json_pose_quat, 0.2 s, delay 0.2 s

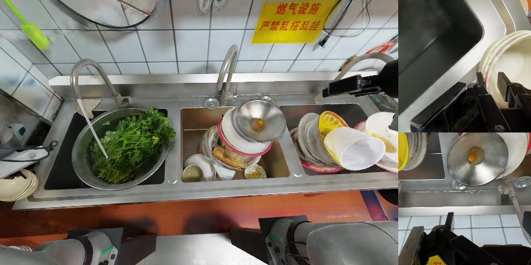R 353 -404 634, 51 2 -86, -1 100 1, 88. L 281 637 298, -22 24 -95, -74 59 32, 25. Camera 74 -3 937, 50 -6 -87, -6 -100 3
{"right": {"position": [0.353, -0.404, 0.634], "rotation": [0.267, -0.003, 0.964, 0.008], "gripper": 0.088}, "left": {"position": [0.281, 0.637, 0.298], "rotation": [0.046, 0.426, -0.889, -0.159], "gripper": 0.025}}

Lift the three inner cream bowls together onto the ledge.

{"left": {"position": [0.281, 0.635, 0.305], "rotation": [0.045, 0.426, -0.890, -0.157], "gripper": 0.024}}
